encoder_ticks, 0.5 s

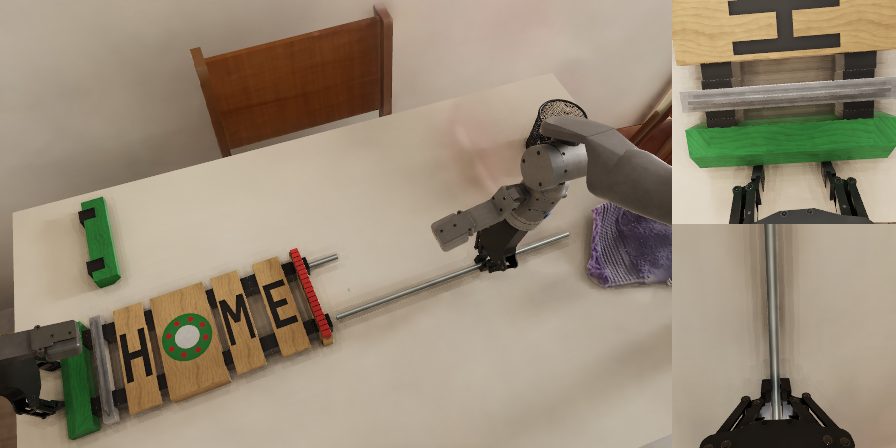R joints 92 59 -122 -79 24 9 57, 422 -349 28, 0 17 -98, 100 3 0, 8. L joints -78 60 102 -72 -20 8 -63, 456 353 18, 4 -25 -97, -100 -3 -3, 55. Camera 121 20 811, 50 -18 -85, -33 -94 0
3091,2719,663,1146,2317,2151,2698,8,1160,2727,3203,1226,1819,2140,1334,55

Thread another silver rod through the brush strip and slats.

3081,2707,663,1143,2322,2159,2686,0,1160,2727,3203,1226,1819,2140,1334,56
